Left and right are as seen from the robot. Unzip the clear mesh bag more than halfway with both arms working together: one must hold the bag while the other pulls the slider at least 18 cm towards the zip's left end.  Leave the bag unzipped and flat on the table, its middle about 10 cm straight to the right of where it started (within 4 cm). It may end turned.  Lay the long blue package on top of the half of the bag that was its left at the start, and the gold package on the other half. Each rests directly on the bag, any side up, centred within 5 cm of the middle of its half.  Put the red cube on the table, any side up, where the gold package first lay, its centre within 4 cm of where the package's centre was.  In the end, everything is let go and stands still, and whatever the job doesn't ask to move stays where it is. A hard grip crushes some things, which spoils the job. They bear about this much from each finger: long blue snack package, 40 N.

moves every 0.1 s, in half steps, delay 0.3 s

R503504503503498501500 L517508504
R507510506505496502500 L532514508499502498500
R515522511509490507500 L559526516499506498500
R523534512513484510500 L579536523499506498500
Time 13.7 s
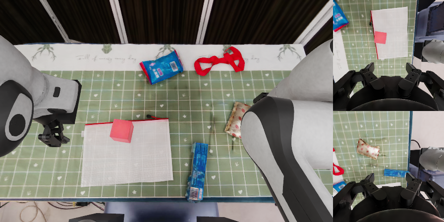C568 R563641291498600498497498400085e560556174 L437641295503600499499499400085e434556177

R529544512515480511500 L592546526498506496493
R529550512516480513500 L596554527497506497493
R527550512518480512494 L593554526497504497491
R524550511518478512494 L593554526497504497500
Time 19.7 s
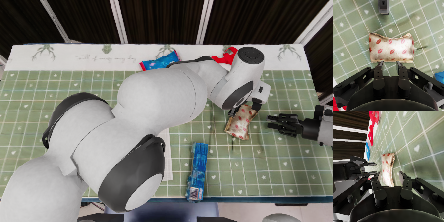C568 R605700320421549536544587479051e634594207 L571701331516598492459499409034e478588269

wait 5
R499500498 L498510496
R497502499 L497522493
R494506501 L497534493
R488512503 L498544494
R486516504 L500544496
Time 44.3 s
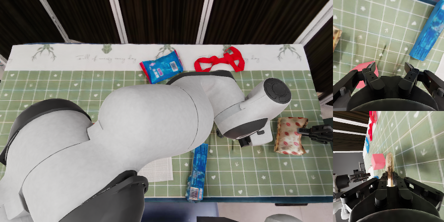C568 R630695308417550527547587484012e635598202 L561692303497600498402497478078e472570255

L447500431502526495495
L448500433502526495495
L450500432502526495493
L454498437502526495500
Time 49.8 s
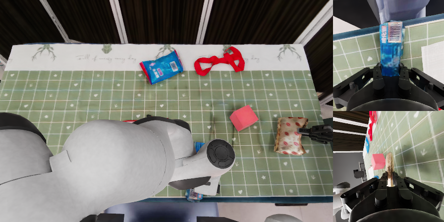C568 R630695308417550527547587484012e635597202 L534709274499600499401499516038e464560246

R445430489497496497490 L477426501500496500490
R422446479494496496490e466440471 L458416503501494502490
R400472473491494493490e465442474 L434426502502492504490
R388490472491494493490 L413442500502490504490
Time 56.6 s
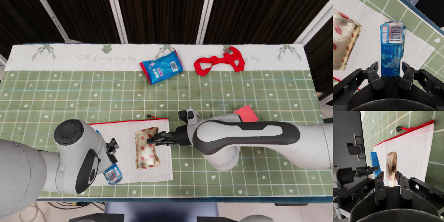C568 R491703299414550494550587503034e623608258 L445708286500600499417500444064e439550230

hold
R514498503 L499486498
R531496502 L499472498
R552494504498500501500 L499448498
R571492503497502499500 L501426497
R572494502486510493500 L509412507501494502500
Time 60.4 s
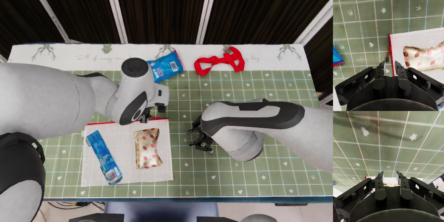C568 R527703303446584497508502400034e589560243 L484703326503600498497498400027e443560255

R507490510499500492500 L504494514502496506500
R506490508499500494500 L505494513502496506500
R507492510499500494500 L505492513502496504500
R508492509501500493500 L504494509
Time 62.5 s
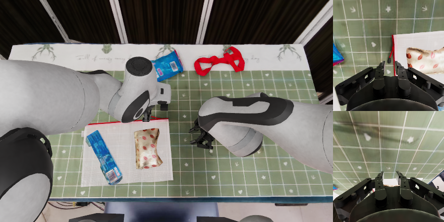C568 R528702304450586496507500400034e581557242 L485704328501600499500499400027e445561256

R500498504
R500498504
hold
hold
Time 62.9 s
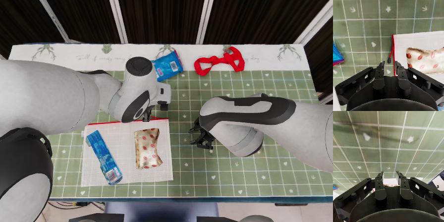C568 R529702304449586496507500400034e582557242 L485704328501600499500499400027e445561256

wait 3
L501510502
L502520504
L501528506
L502528506
L501528508
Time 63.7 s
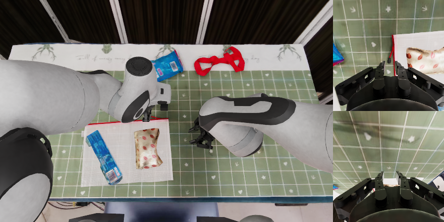C568 R528702304449586497507500400034e582557242 L485704328501600499500499400027e445561257

L502528510
L502524510
L504524509
L503522507
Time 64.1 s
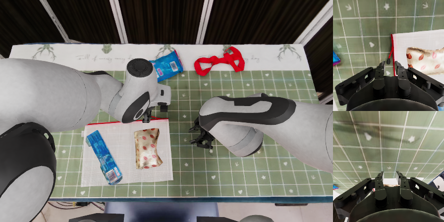C568 R528702304449586497507500400034e582557242 L485707328501600497499497400027e445562258

L505520507
L505518507
L505516507
L505514507
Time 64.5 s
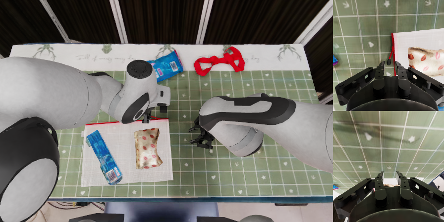C568 R528702304449586497507500400034e582557242 L484709328501600497499497400027e445563260

L503512507
L503512507
L503510507
L503510507
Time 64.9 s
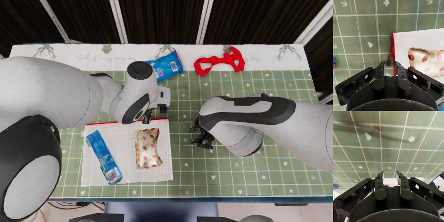C568 R528702304449586497507500400034e582557242 L484710328501600497499497400027e445564261

L506510508
L505508507
L503506503
L503506503
L502506504
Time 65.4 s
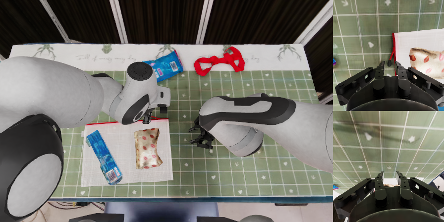C568 R528702304449586497507500400034e582557242 L485711328501600498500498400027e445564261

L501506502
L501506502
L501506502
L501504502
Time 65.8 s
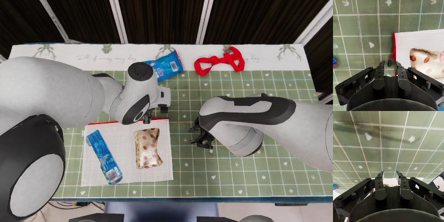C568 R528702304449586497507500400034e582557242 L485711329501600499500499400027e446564261

L501504502
L500504500
L500504500
L500504500
L500504500500500500487
L500506500500500500487
R500500500 L500506500500500500488
L498506494
L498504494
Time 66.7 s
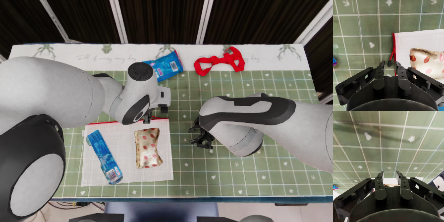C568 R528702304449586497507500400034e582557242 L485710329501600500500500400014e446564261

L498504494
R500502500 L498504494498500501486
L498504494498500501486
R498502501 L498504494498500501487
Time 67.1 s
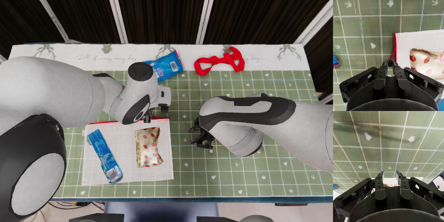C568 R528702304449586497507500400034e582557242 L485711329502600500500500400014e446564261

L497504493498500501488
L510498493498500501488
L522492495498500501488
L548492495
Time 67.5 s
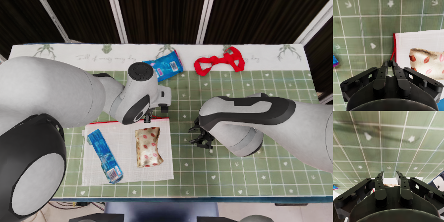C568 R528702304449586496507500400034e582557242 L485711329501600500500500400012e446564261

L570492496
R503516503 L587494496
R503526503 L590494497
R501526502 L567494500
R493524503 L555496501
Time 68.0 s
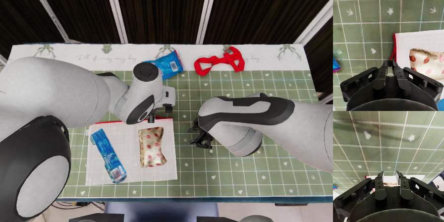C568 R528702304450586496507500400034e582557243 L492710329502600500500500400012e448565262

R488522503 L544496501
R486522504501502506500 L542496502
R484522504501502508500 L539496499
R484522503499504509500 L537496500
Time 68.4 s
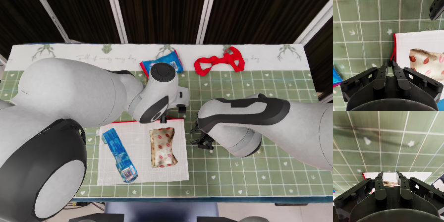C568 R530705304453588496508500400034e581558244 L502710329502600500500500400012e452567263

R482520503499504509500 L532498497
R484520503499502509500 L527498497
R484518504501502508500 L527498497
R484516504501502508500 L523498497
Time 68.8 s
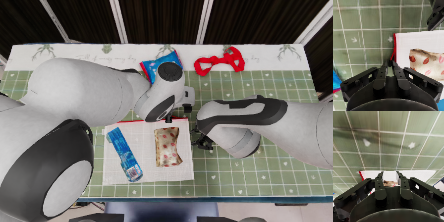C568 R530707304453588496508500400034e582559246 L506710330502600500500500400012e454568264

R484516504501502508500 L518498497
R484518504499502509500 L514498496
R484518504499502509500 L509496496
R484518504499502509500 L507496495
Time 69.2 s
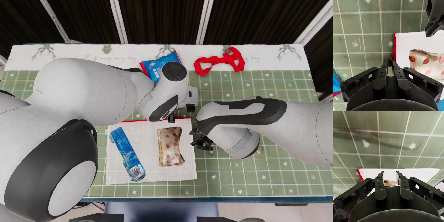C568 R530708304453588496507500400034e583560247 L509711330502600500500500400012e455569264

R484516504501502508500 L507496495
R484514503501502508500 L507496495
R484512503501502508500 L505496496
R486512502501502506500 L503496497
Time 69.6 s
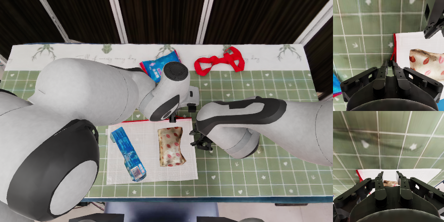C568 R530709304453588496507499400034e583561248 L509711330501600500500500400012e455569264

R486512502501502506500 L501496497
R486510502501500506500
R487508501499500507500
R489506500499500507500 L497496499
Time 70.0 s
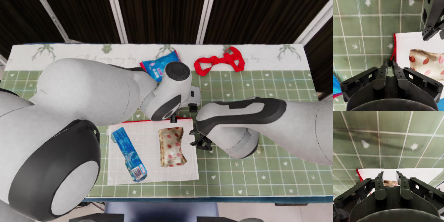C568 R530710304452588497507500400034e584561249 L510710330501600499500499400012e456569264

R489506500 L497496499
R489506500 L497496499
R489506500 L497496499
R489506500 L497496499
R489506500 L499496498
R489506500 L499496498
R489506500 L499496498
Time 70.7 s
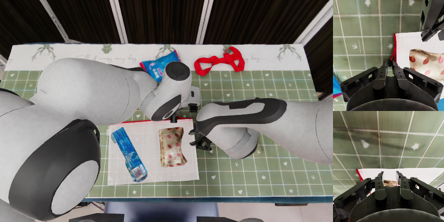C568 R529710304452588497507500400034e585562249 L510711330501600499500499400012e456569265

R489506500 L499496498
R489506500 L499496498
R489506500 L486494497
R489506500 L474494496
R491506499 L449494493
R490506498 L427494492
R490506498 L404494489
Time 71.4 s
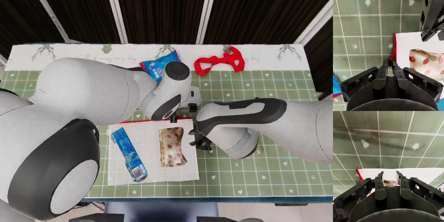C568 R529710304452588497507500400034e585562249 L510711330501600499501499400011e455569265

R492506497 L391494488
R494506496 L383494485
R495506493 L380494484
R497506493 L380496484
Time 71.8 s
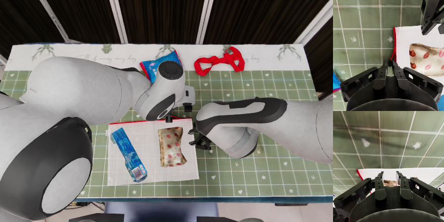C568 R529710305451587497507500400034e586563250 L503710329501600498501498400011e452568264

R499506492 L383496485
R499506492 L385496484
R499506492 L385496486
R499506492 L385496486
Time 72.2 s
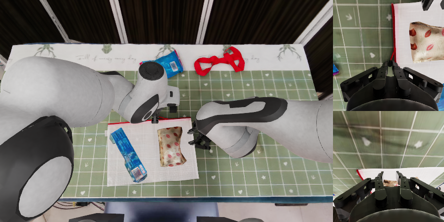C568 R528710305450587497507500400034e586563250 L489710328501600498501498400011e447565261

R499506492 L383496486
R499506492 L383496486
R499506492 L390496486
R499506492 L410496488
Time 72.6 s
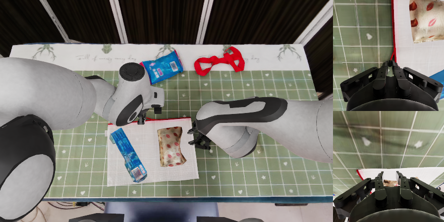C568 R528710305450587497507500400034e586563250 L476710327501600498501498400011e442562259

R499506492 L422496490
R499506492 L431496492
R499506492 L438496492
R499506492 L442496492
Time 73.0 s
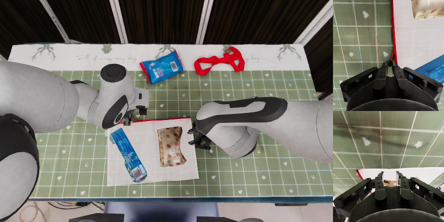C568 R528710305450587497507500400034e586563250 L465710326501600497501497400011e439561257

R499506492 L447496494
R499506492 L456496495
R499506492 L461496495
R499506492 L461496495
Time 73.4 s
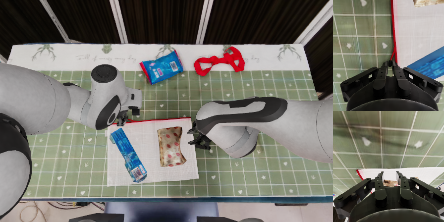C568 R528710305450587497507500400034e586563250 L459710325501600497501497400011e437560257

R499506492 L461496495
R499506492 L459496496
R499506492 L464494496
R499506492 L468494496
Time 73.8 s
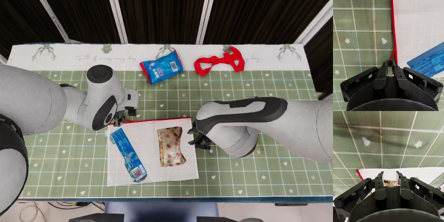C568 R528710305450587497507500400034e586563250 L457711325501600497501497400011e436560256

R499506492 L474494496
R499506492 L477494497
R499506492 L479494496504502500514
R499506492 L481494497504502500509
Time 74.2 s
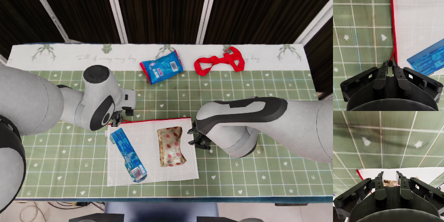C568 R528710305450587497507500400034e586563250 L455711325501600497501497400011e435560256

R499506492 L488494497503502501509
R499506492 L497494497
R499506492 L506498498
R499506492 L512498502
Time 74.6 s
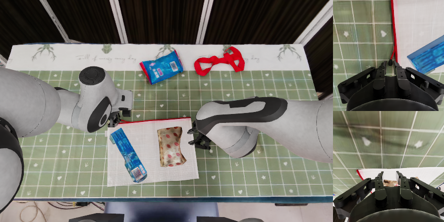C568 R528710305450587497507500400034e586563250 L451710324501600499501499400020e435559255

R499506492 L510500502
R499506492 L505502502
R499506492
R499506492 L497502503
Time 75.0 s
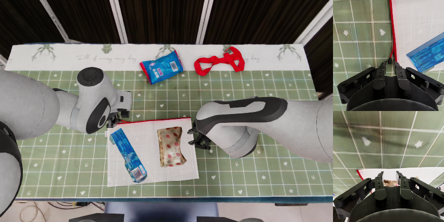C568 R528710305450587497507500400034e586563250 L452710324501600499500499400020e435559254

R499506492 L497502503
R499506492 L499502503
R499506492
R499506492
